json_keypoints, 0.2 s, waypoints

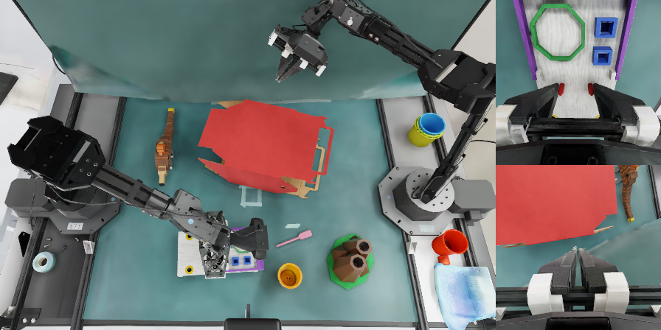R 264 -79 232, -26 48 -84, 33 86 39, 0. L -149 88 50, 1 4 -100, -100 -5 -1, 47. Camera -304 -1 906, 42 1 -91, 0 -100 -1
{"right": {"points": [294.5, -135.9, 332.7, 260.3, -87.1, 228.1, 267.0, -69.9, 235.8]}, "left": {"points": [-150.1, 82.9, 169.8, -182.2, 86.1, 49.4, -115.3, 89.7, 50.3]}}

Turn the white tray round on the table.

{"right": {"points": [294.3, -136.0, 332.7, 260.2, -87.1, 228.1, 266.9, -70.0, 235.9]}, "left": {"points": [-137.8, 81.5, 190.8, -149.8, 78.4, 71.0, -128.2, 84.0, 70.7]}}
